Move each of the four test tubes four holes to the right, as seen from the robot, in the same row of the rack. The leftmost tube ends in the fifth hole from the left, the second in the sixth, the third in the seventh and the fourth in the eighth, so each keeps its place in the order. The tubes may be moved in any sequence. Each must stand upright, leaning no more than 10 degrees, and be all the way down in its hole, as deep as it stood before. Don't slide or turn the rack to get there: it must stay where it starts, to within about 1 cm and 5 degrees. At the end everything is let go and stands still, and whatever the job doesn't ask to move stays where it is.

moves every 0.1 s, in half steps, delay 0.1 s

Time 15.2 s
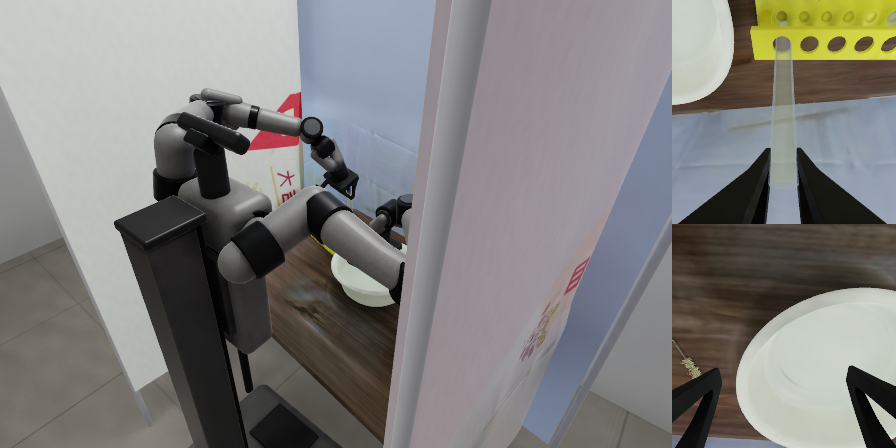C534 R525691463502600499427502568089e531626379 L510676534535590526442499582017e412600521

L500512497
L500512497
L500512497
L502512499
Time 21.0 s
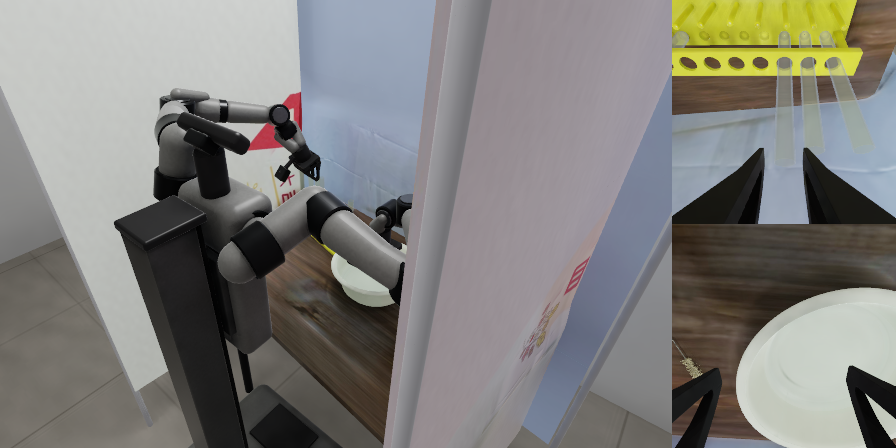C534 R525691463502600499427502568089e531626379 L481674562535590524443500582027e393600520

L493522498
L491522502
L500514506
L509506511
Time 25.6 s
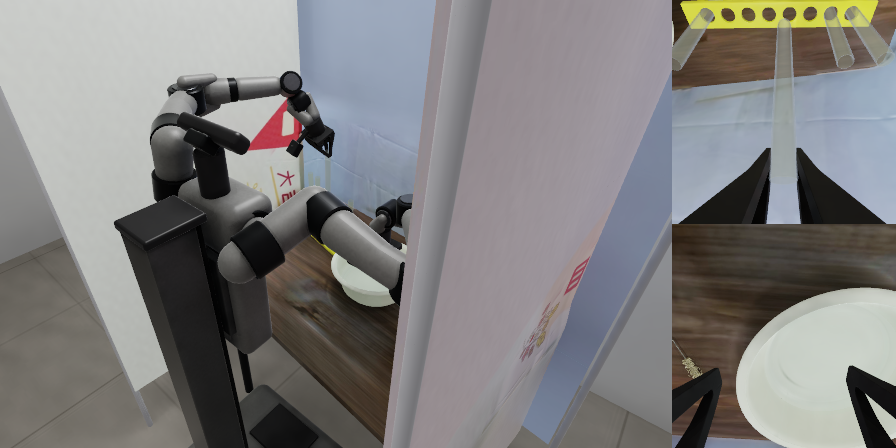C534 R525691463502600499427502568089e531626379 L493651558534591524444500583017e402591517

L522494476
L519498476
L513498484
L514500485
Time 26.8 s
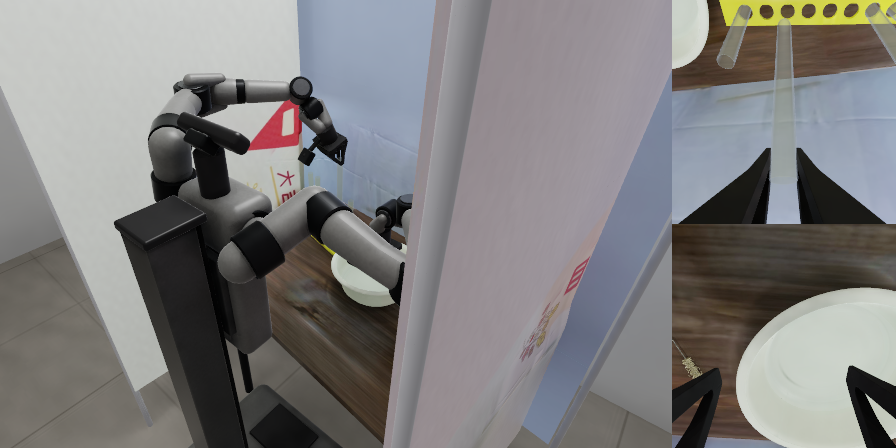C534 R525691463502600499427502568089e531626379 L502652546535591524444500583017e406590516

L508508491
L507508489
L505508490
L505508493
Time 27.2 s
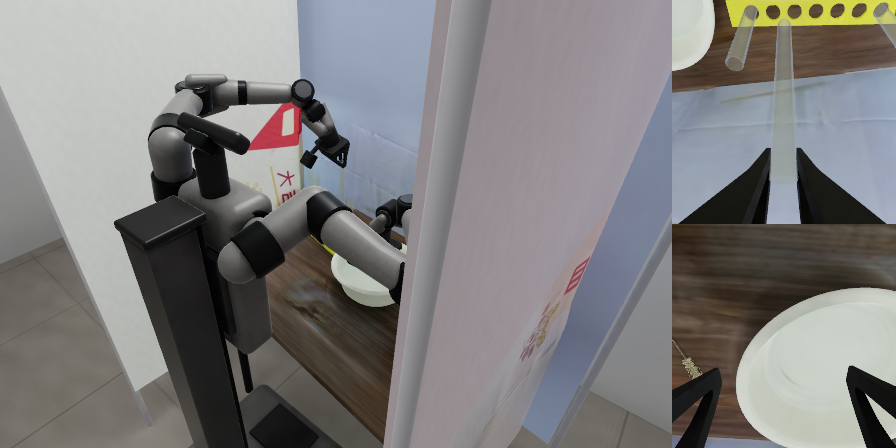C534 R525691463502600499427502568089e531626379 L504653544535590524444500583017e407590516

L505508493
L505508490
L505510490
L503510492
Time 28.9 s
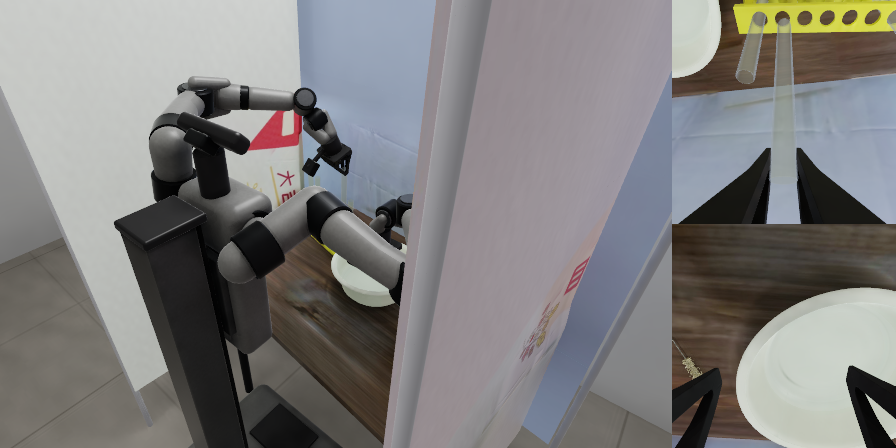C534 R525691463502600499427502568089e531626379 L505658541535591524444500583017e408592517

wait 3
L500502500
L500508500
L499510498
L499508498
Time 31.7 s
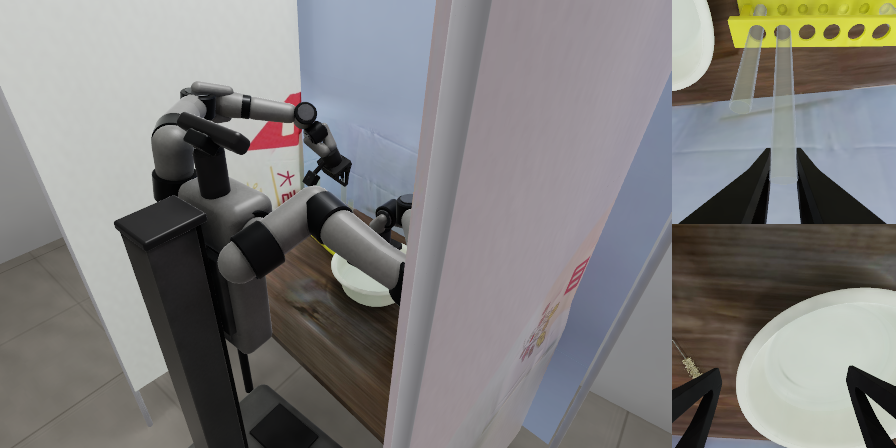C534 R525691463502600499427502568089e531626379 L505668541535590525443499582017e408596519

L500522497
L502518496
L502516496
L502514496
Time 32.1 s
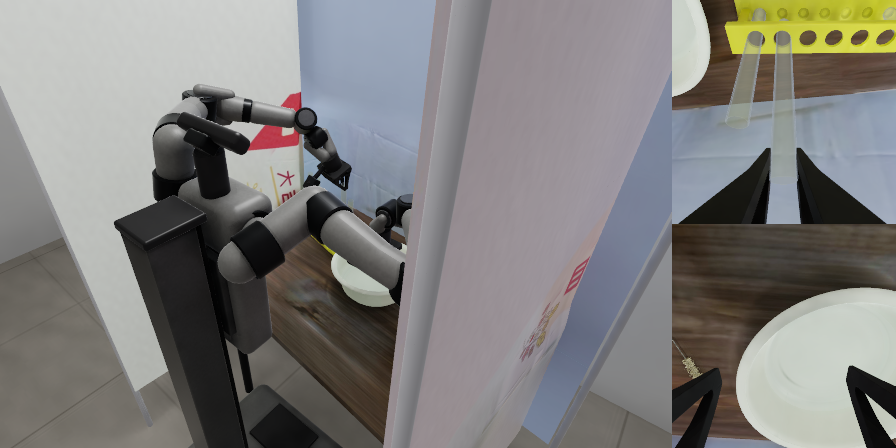C534 R525691463502600499427502568089e531626379 L505672541535590525443499582017e408597520

L503514497
L500514497
L500512497
L500510497
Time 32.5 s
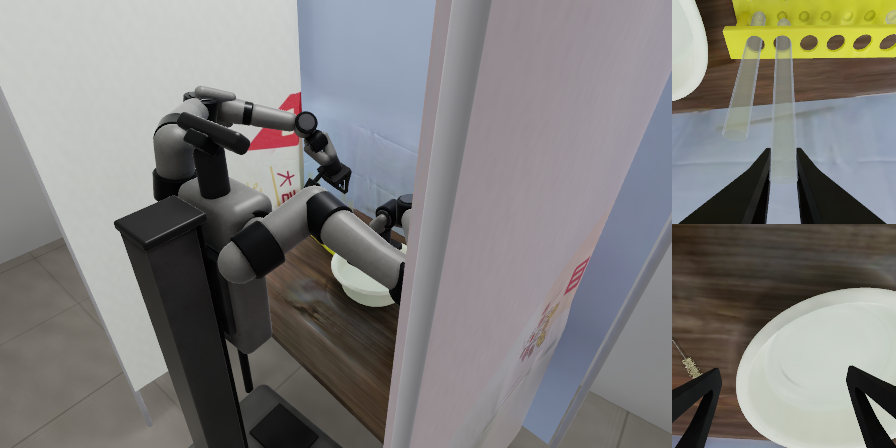C534 R525691463502600499427502568089e531626379 L505674541535590525443499582017e409599520

L503508497
L502510496
L502508496
L502508499
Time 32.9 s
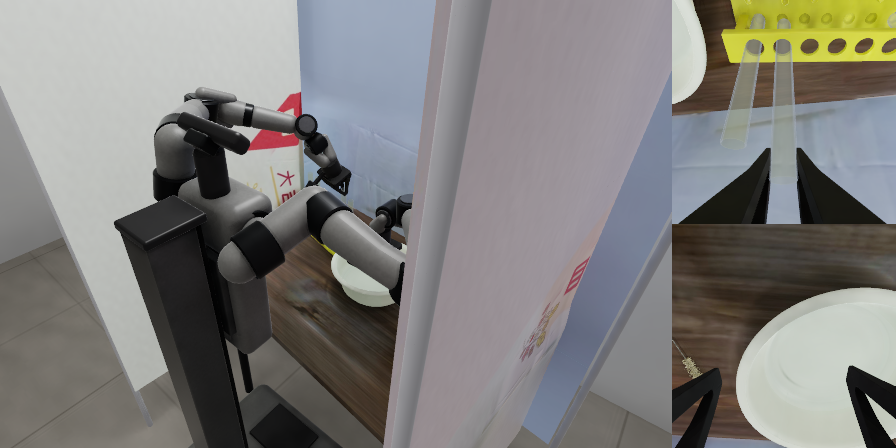C534 R525691463502600499427502568089e531626379 L505676541535590525443499582017e409600520

L503508497
L503510497
L502510499
L502510499
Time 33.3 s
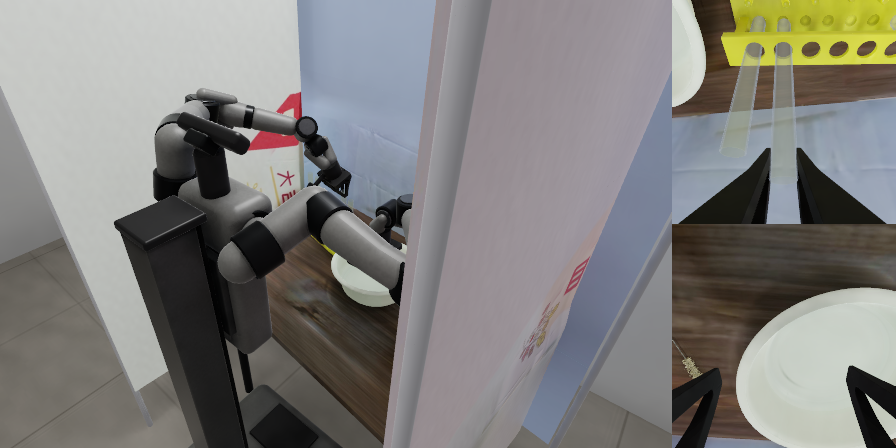C534 R525691463502600499427502568089e531626379 L505678541535590525444499583017e409600521

L502510499
L502508499
L500504500
hold
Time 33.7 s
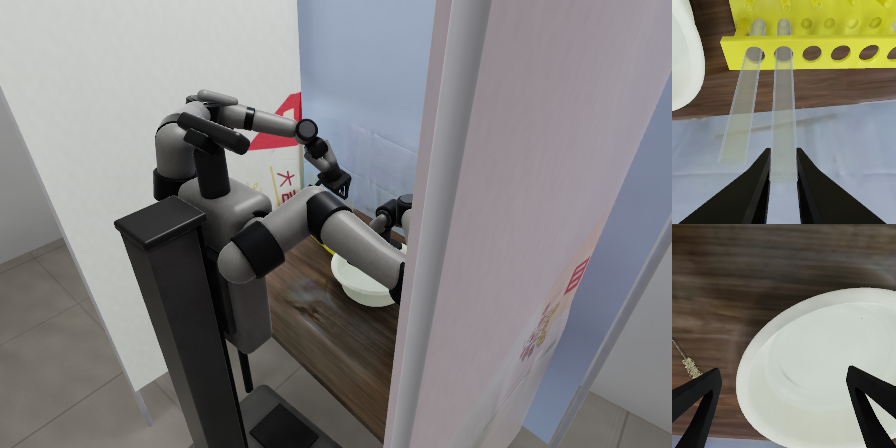C534 R525691463502600499427502568089e531626379 L505679540535590525444499583017e409601521

hold
hold
L500500500499500498514
L500500500499500498511
L500502500500500500507
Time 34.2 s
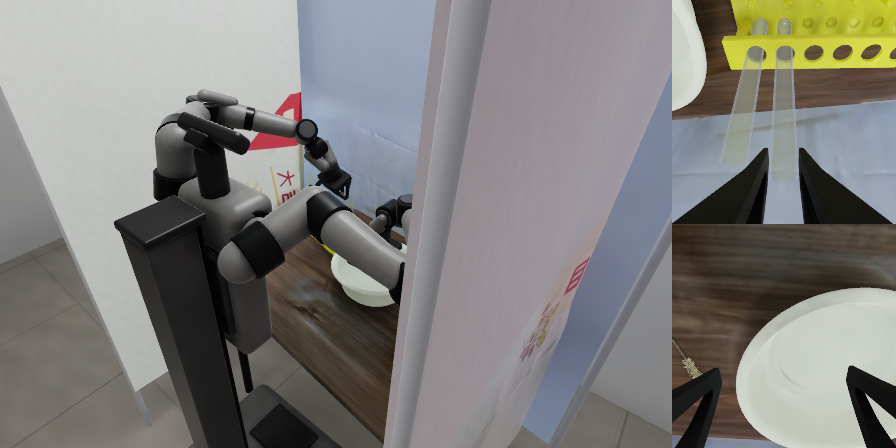C534 R525691463502600499427502568089e531626379 L505679540535590524444500583024e409601521

hold
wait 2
L490490498
L482480492
L473466484
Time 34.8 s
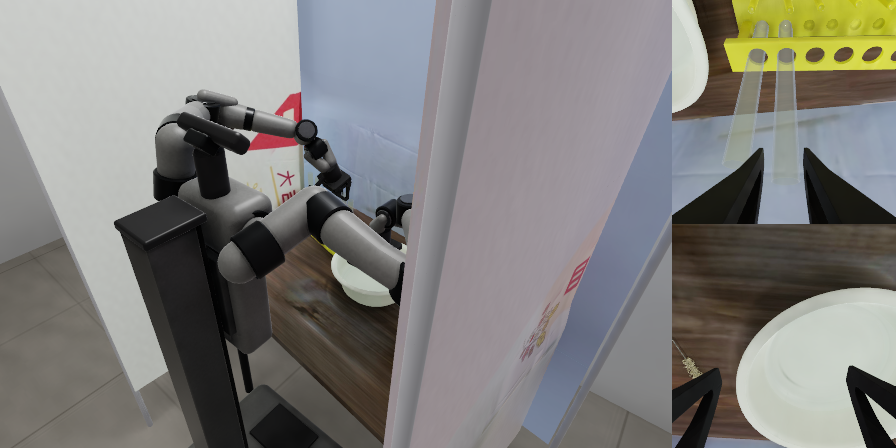C534 R525691463502600499427502568089e531626379 L504679539535590524444500583027e408601521

L467456483
L479470491
L493488501
hold
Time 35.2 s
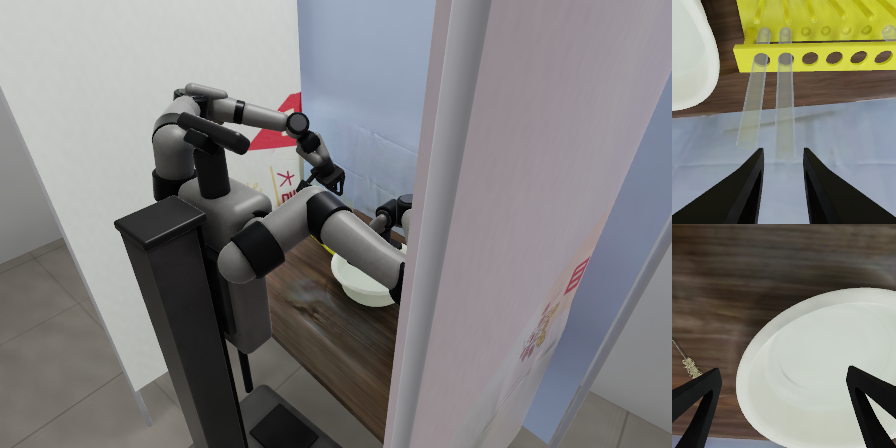C534 R525691463502600499427502568089e531626379 L500673537536590524444500583027e403596519

hold
hold
L493500514e494502500
L478502551500500497500e481508503
L452506594500502494500e464518507
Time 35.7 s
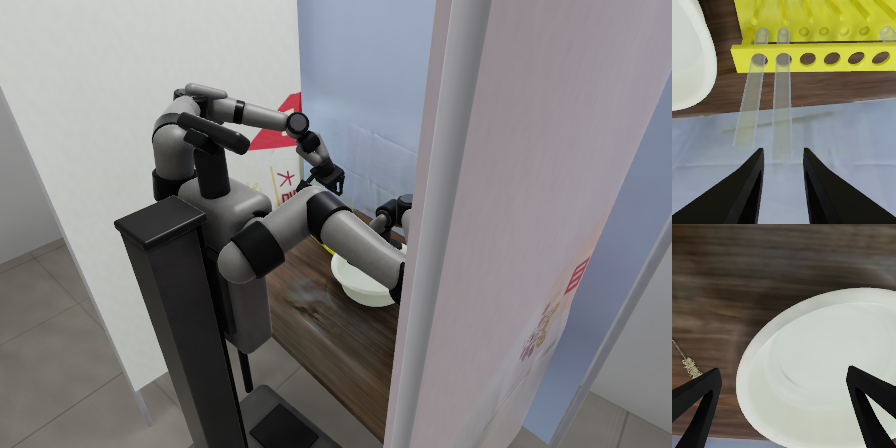C534 R525691463502600499427502568089e531626379 L499673538536590524445500583027e402597519

L418510626e451520505
L392520626500496503500e450520503
L393522602498494507500e457518502
L424514562497496505500e472512501
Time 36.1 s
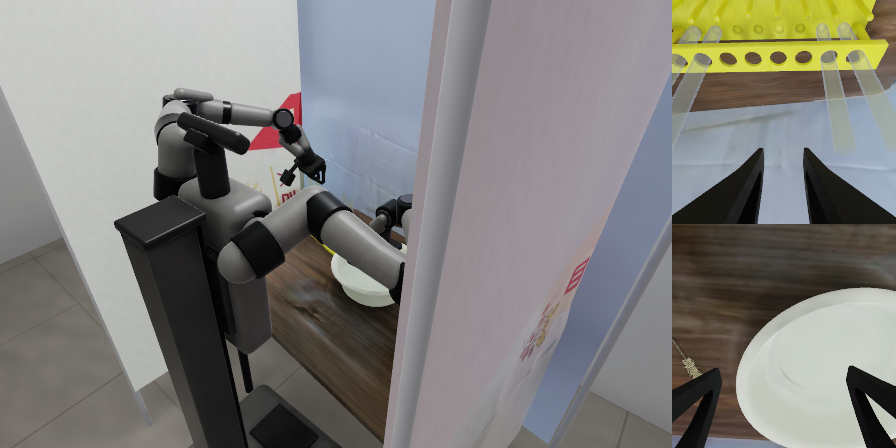C534 R525691463502600499427502568089e531626379 L483676562537590525444500583027e395600520

L467506523e489504499
L494500500
L503498495
L505498496
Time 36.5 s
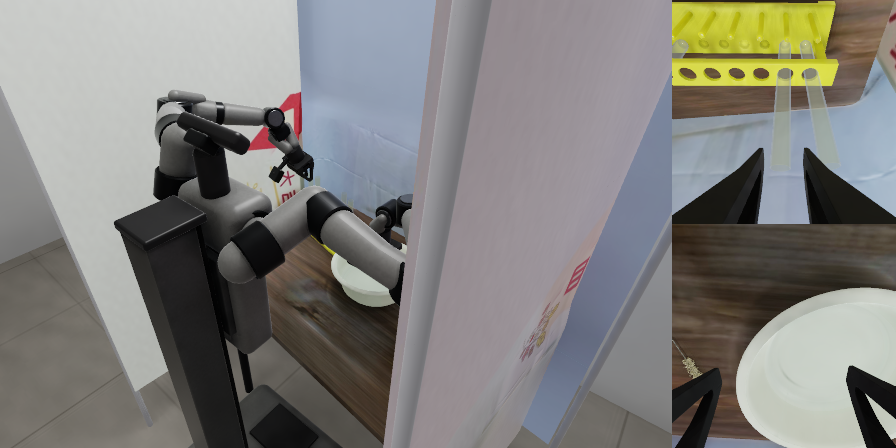C534 R525691463502600499427502568089e531626379 L475677568534590525442499581027e391601520

L505496496
L503496497
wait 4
L507500505
L515502508
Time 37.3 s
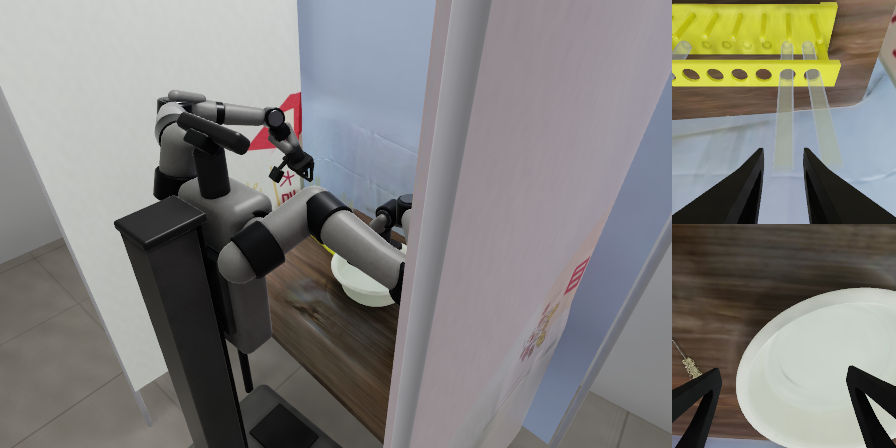C534 R525691463502600499427502568089e531626379 L476677568535591525443500582027e392602520

L518502511
L512506511
L507506508
L505508506
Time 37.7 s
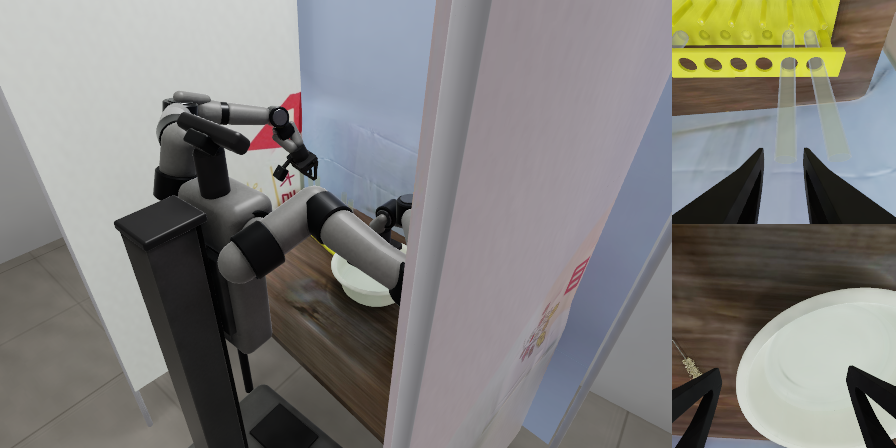C534 R525691463502600499427502568089e531626379 L479677569535590525443500582027e394603521

L507510505
L505512506
L504510505
L505508506
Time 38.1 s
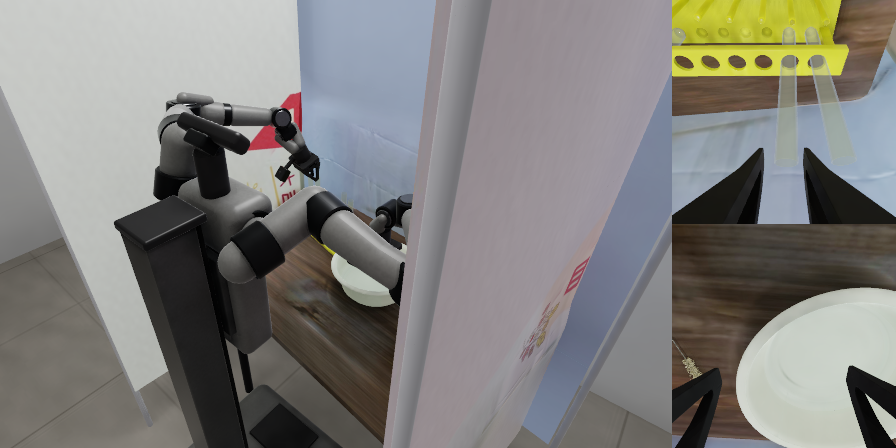C534 R525691463502600499427502568089e531626379 L480678570535590525443500582027e396604522

L505508506
L503508503
L501510504
L502510506
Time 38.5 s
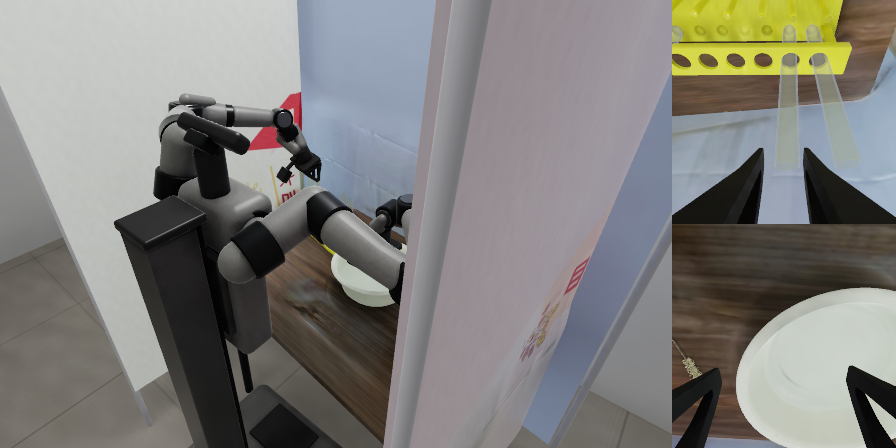C534 R525691463502600499427502568089e531626379 L481679571535590525443500582027e397605522

L504510505
L505510503
L505508506
L504508507
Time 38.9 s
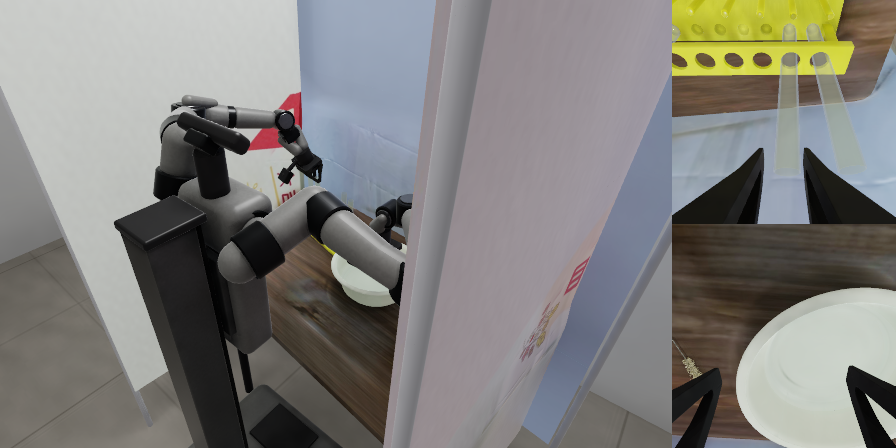C534 R525691463502600499427502568089e531626379 L482681572535590525443499582027e399606523

L504508505
L503508503
L500506503
L498502504
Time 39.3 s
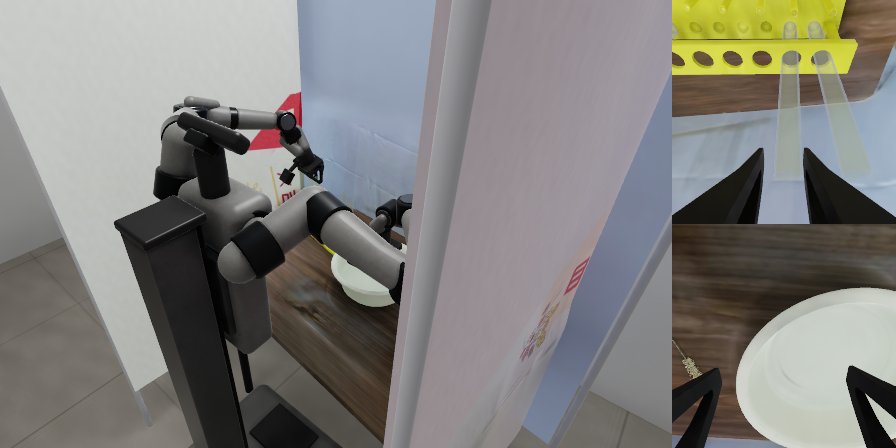C534 R525691463502600499427502568089e531626379 L483682572535591524443500582027e400607523

L498502504
L498502504
hold
hold
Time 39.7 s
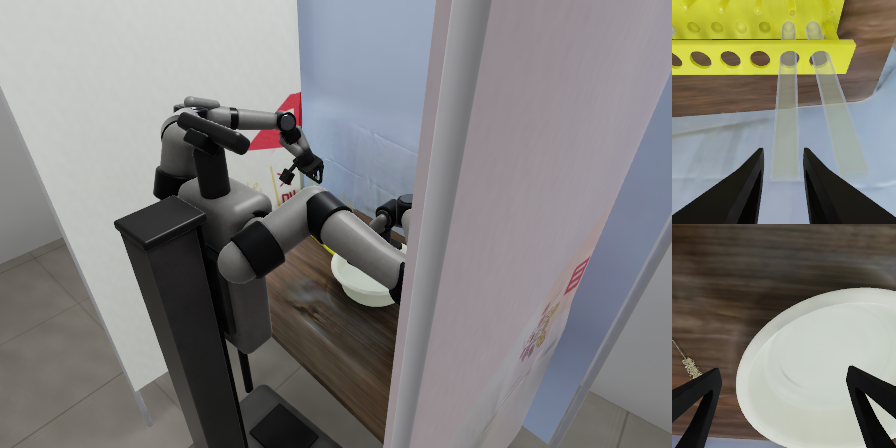C534 R525691463502600499427502568089e531626379 L483682572535591525443500582027e400607523

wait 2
L494500505500502500495
L488500513500502500495
L488500510500500500492
L493502504500498500492
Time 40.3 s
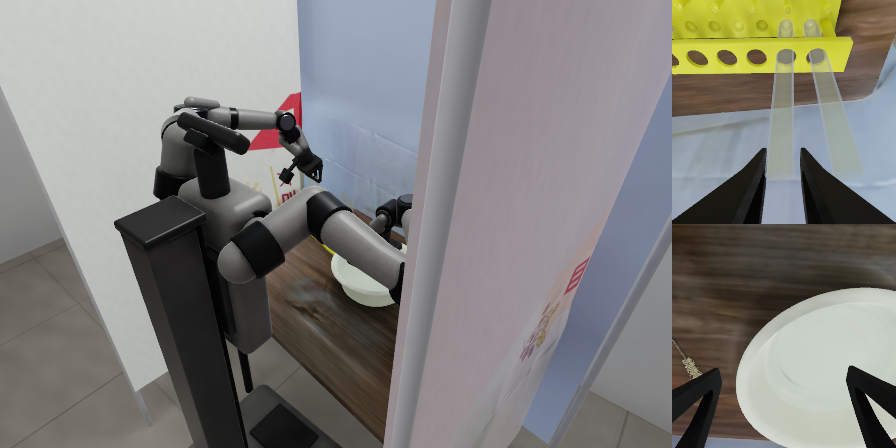C534 R525691463502600499427502568089e531626379 L483682574536590524444500583022e400607523

L500494500500500500492
L503486500498500501492
L502472499500500500495
L500462500500500500495
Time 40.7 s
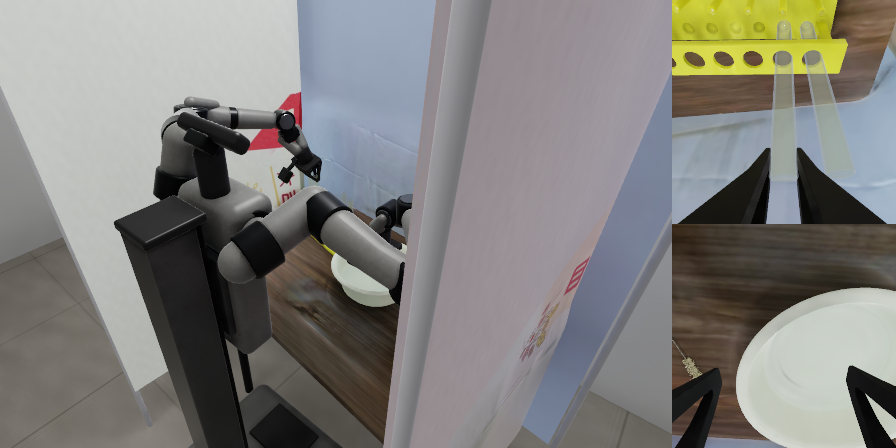C534 R525691463502600499427502568089e531626379 L482681574535591524444500583018e400607523

L500450500500500500506
L498444501
L498440501
L498438501
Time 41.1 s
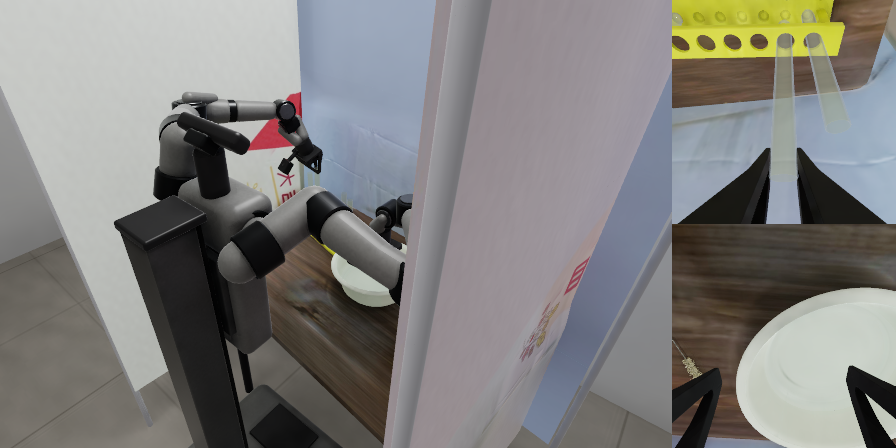C534 R525691463502600499427502568089e531626379 L483672574535591524444500583018e400603522

L498438501
L500438500
L503454495
L503470492
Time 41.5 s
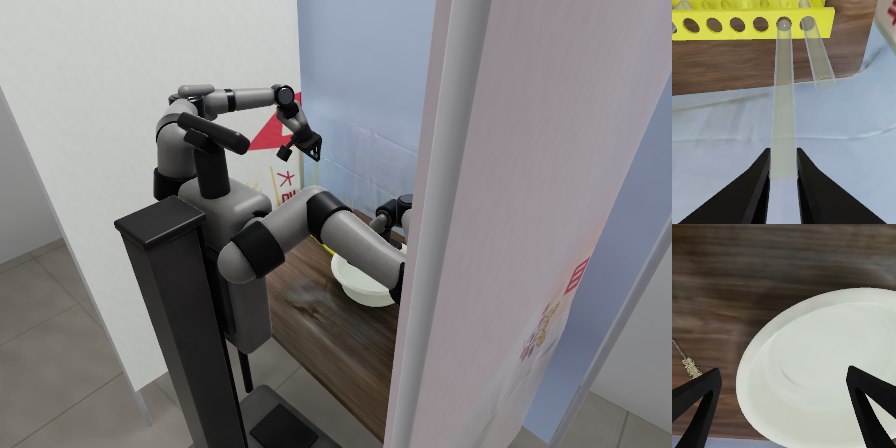C534 R525691463502600499427502568089e531626379 L482661574535591524444500583018e400598521

L513466473
L526456457
L529466457
L521490466
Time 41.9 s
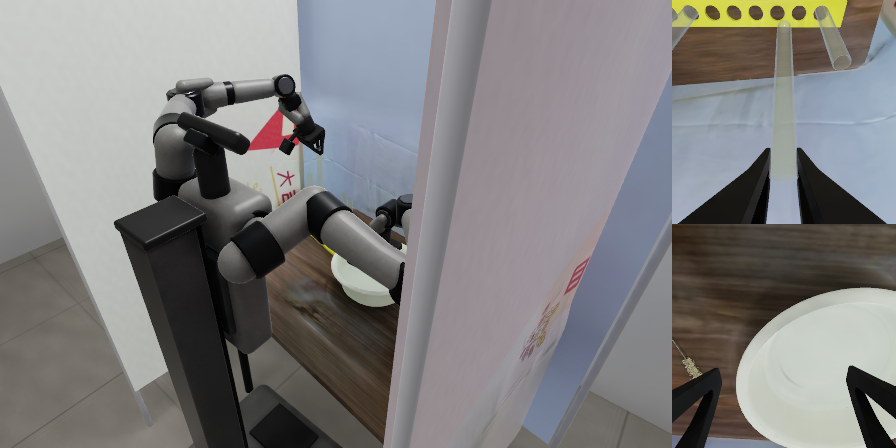C534 R525691463502600499427502568089e531626379 L486653569536590524443501582018e400595519

L512506474
L516502476
L520494475
L519496476
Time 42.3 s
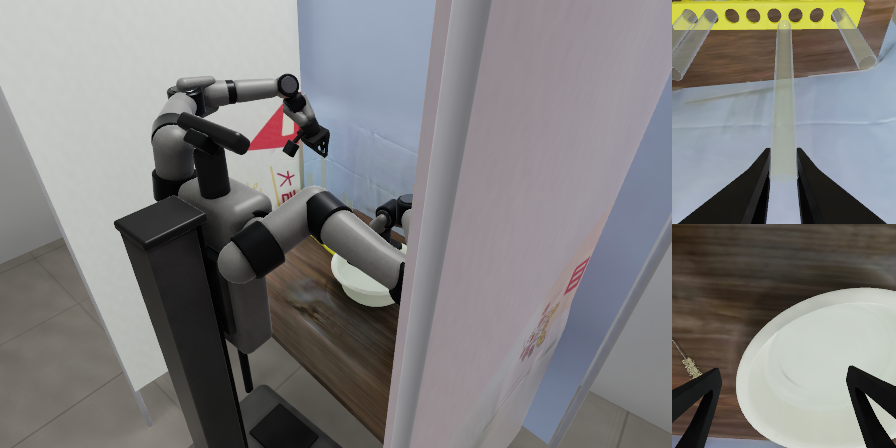C534 R525691463502600499427502568089e531626379 L489653563535591523443501582018e401593518

L518500474
L518502474
L519504476
L519506476
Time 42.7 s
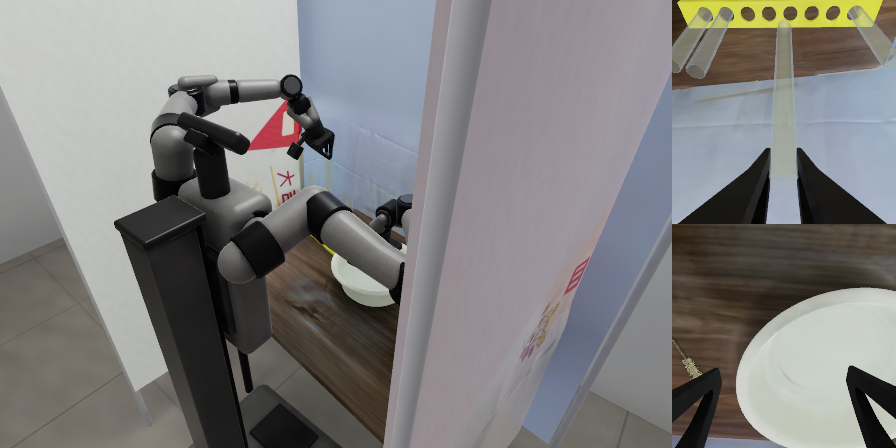C534 R525691463502600499427502568089e531626379 L493653558535591524444501583018e402592518

L517506477
L516504479
L513504481
L511504482
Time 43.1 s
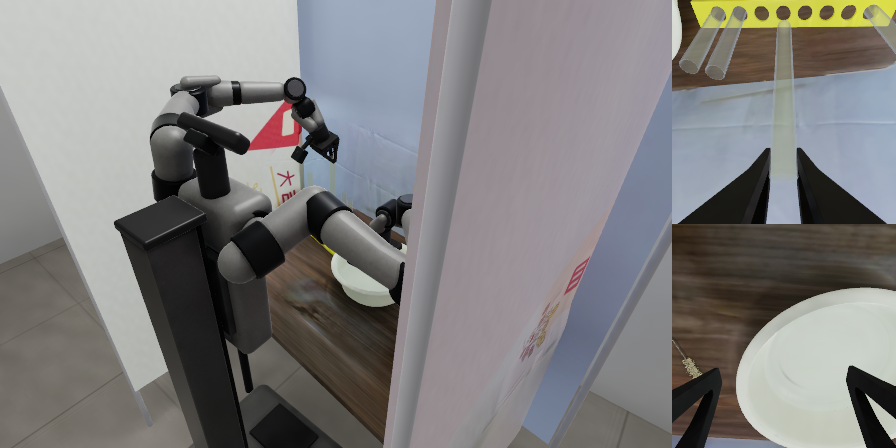C534 R525691463502600499427502568089e531626379 L496654554535590524444501583018e404592517

L510502487
L508504488
L507508489
L505512488
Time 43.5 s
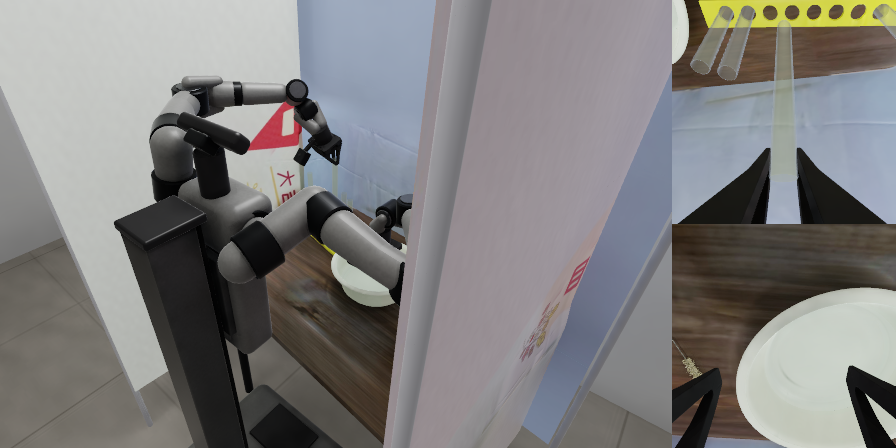C534 R525691463502600499427502568089e531626379 L498655552536590524444500583018e404592517

L505510488
L504510489
L503508492
L503508492
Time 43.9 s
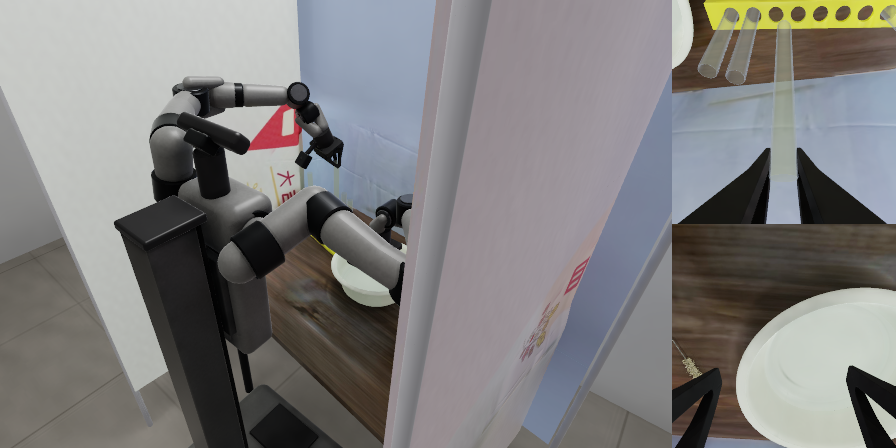C534 R525691463502600499427502568089e531626379 L499656550536590524444500583018e405592517

L503510492
L503510492
L500510494
L499510496
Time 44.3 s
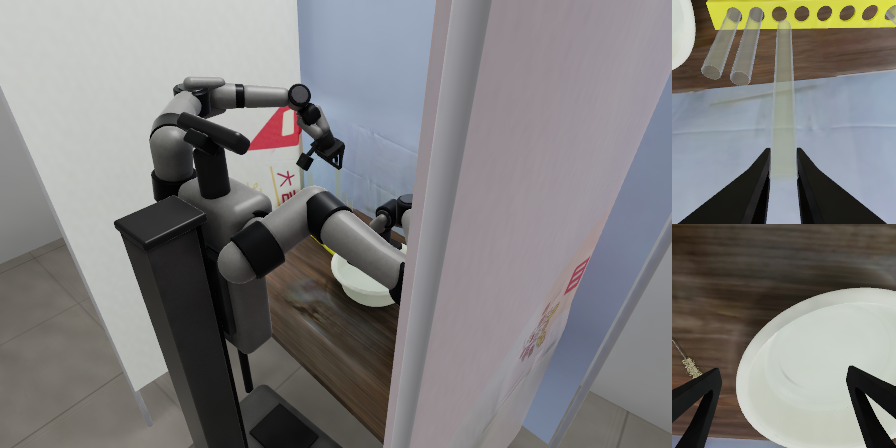C534 R525691463502600499427502568089e531626379 L500657549536590524444500583018e405592517

L497512497
L497514497
L496516498
L496514498
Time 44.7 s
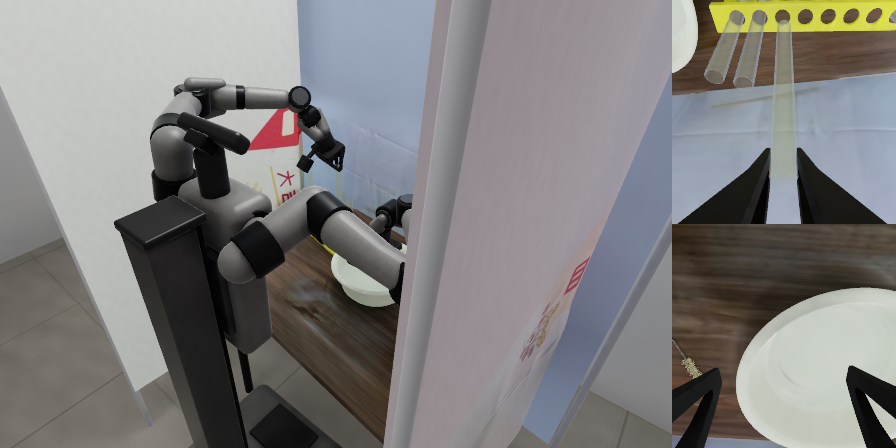C534 R525691463502600499427502568089e531626379 L501659548536590523444501583018e405593518

L496514501
L496508501
L496506501
hold
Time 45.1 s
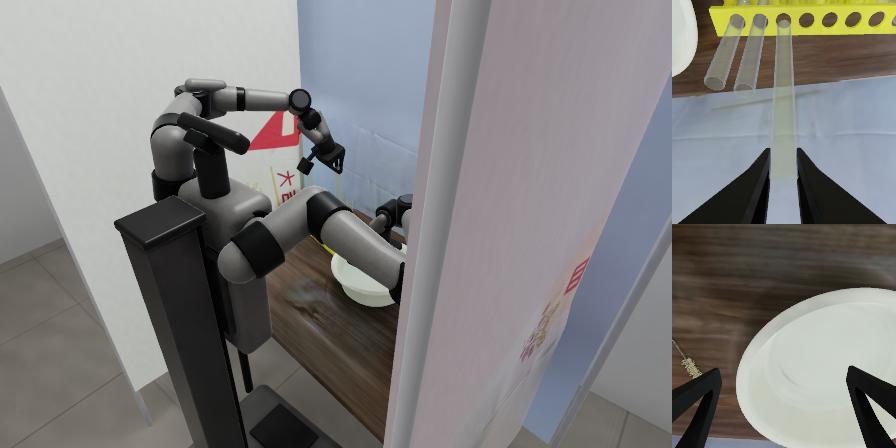C534 R525691463502600499427502568089e531626379 L501660548536590523444501583018e405593518

hold
L498504501
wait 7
L500504500
L500506497
L500510497
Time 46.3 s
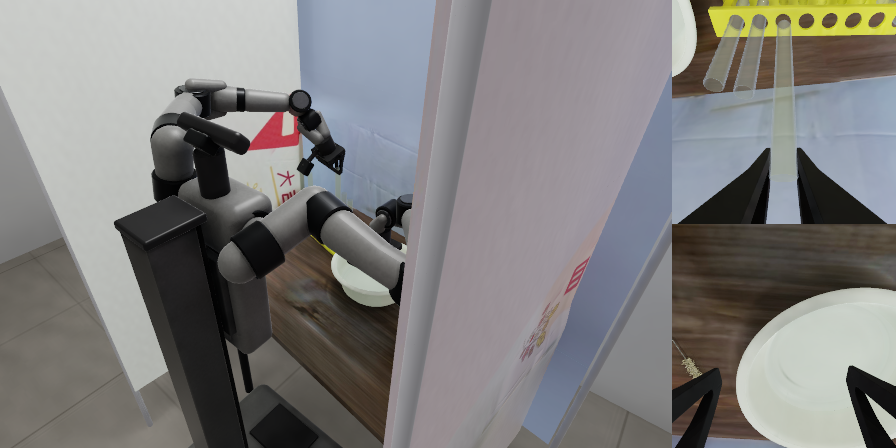C534 R525691463502600499427502568089e531626379 L500661548536590524444500583018e405594518

L502510499
L500510500
L502508499
L502508499
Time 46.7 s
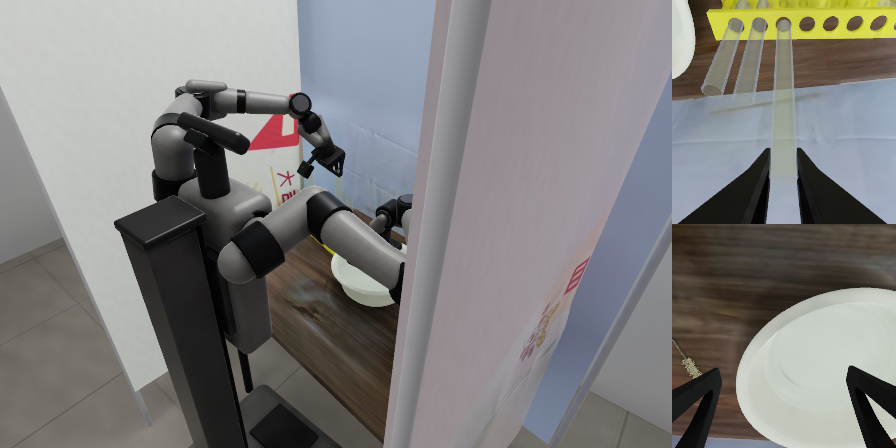C534 R525691463502600499427502568089e531626379 L500663548535590524444500583018e405594518

L502508499
L502510499
L502510499
L502510499
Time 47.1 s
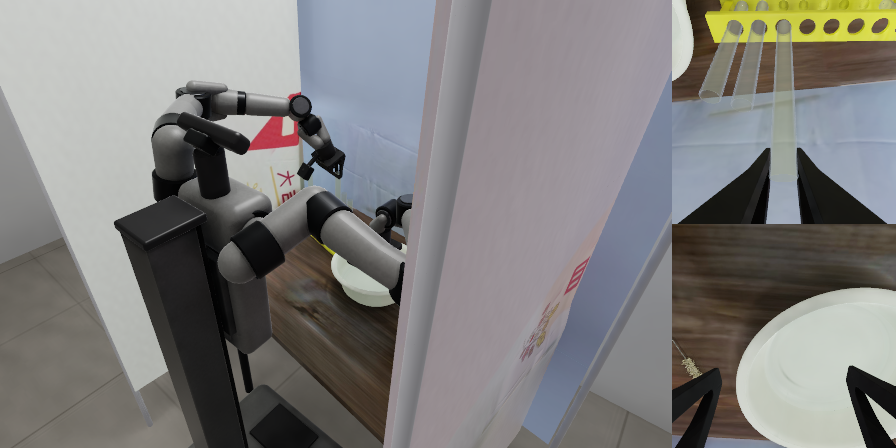C534 R525691463502600499427502568089e531626379 L500665548535590524444500583018e405595519

L500510497
L500506497
hold
hold
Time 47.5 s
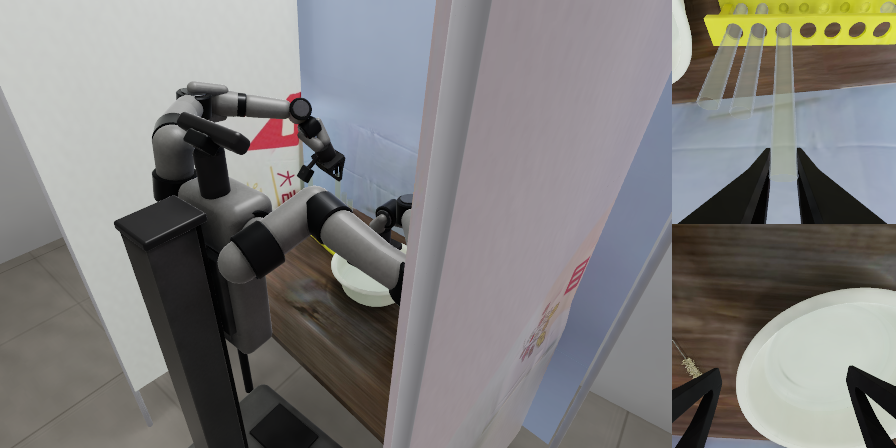C534 R525691463502600499427502568089e531626379 L500666548535590524443500582018e405596519

hold
L501510502
L502522499
L502522496
L500522494
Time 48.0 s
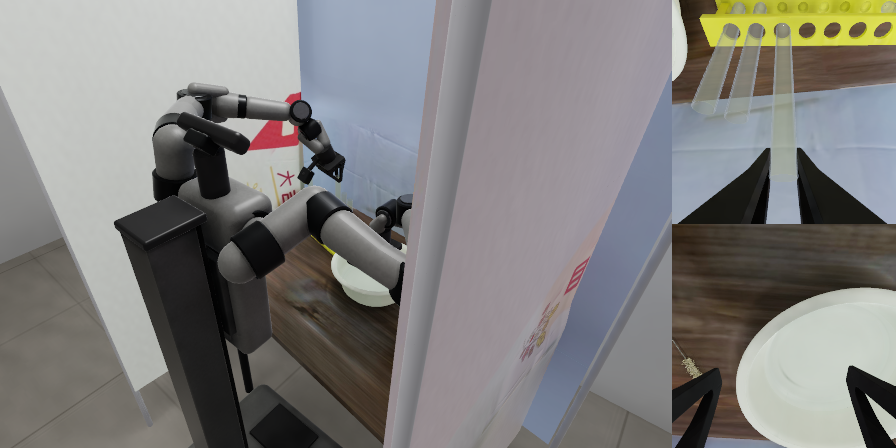C534 R525691463502600499427502568089e531626379 L500669548535590525443500582018e405597519

L503520497
L502522496
L500522494
L503518495
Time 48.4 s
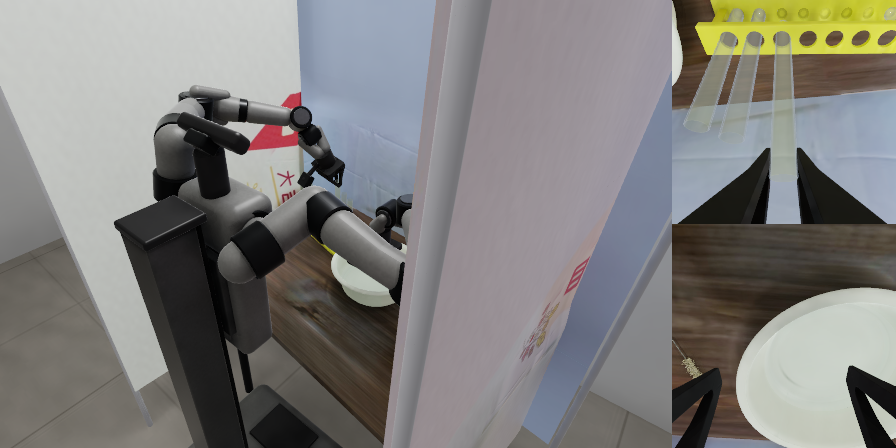C534 R525691463502600499427502568089e531626379 L500673548535590525443499582018e406598520

L503516495
L502516496
L502514496
L503512495
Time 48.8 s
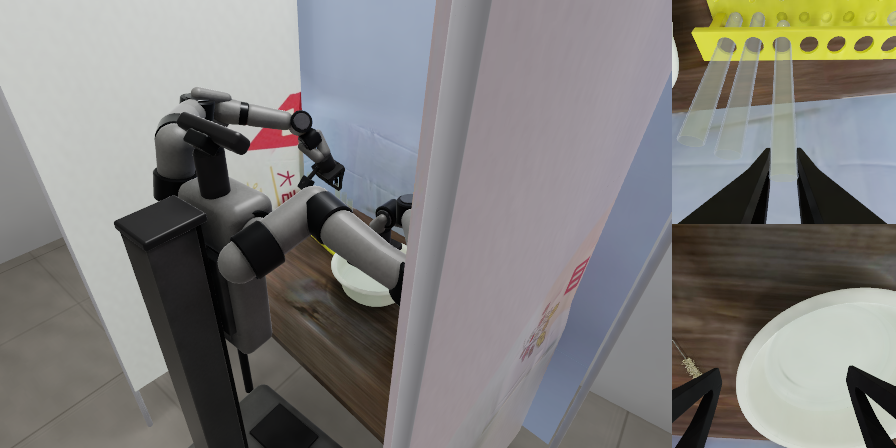C534 R525691463502600499427502568089e531626379 L500676548535590525443499582018e406600521

L503512495
L503512495
L502512496
L502510496
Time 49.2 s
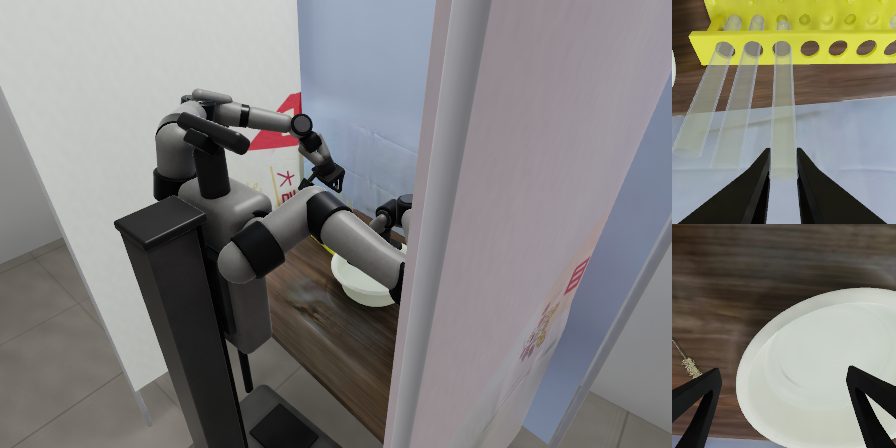C534 R525691463502600499427502568089e531626379 L500678548535590525443499582018e406601521

L502510496
L502510496
L502510496
L502510496
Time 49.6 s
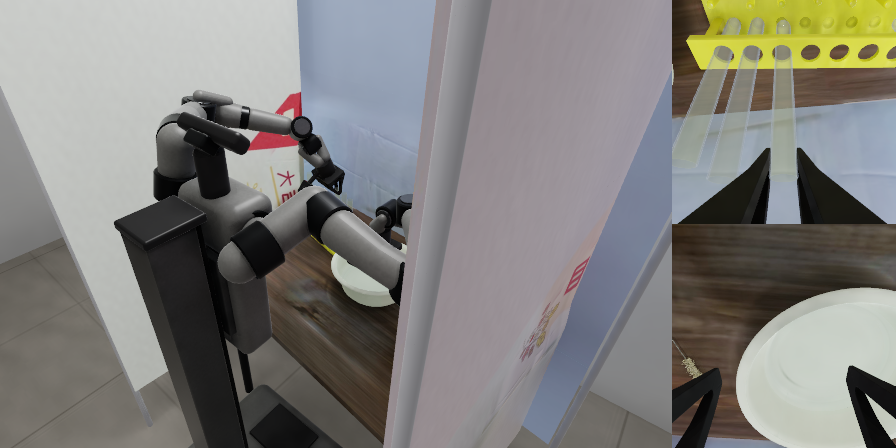C534 R525691463502600499427502568089e531626379 L500680548535590525443499582018e406602521

L502510496
L502512496
L502510496
L502506496
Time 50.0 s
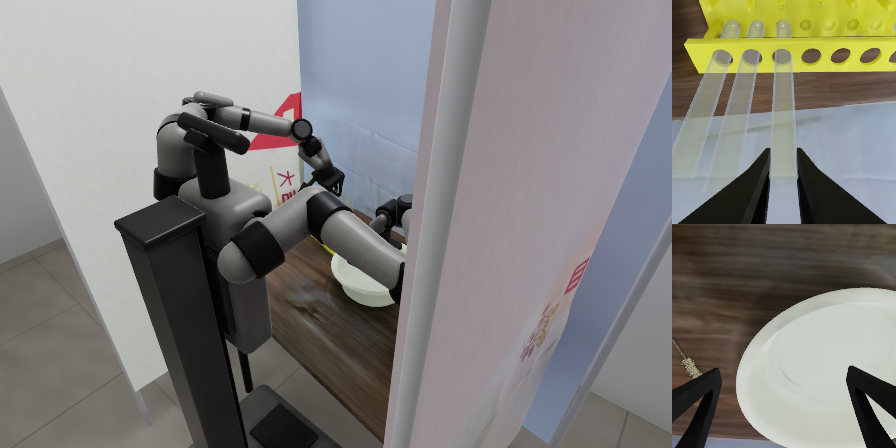C534 R525691463502600499427502568089e531626379 L500681548535590525443499582018e406603522

L503502497
L503500497
L503500497
L502500499
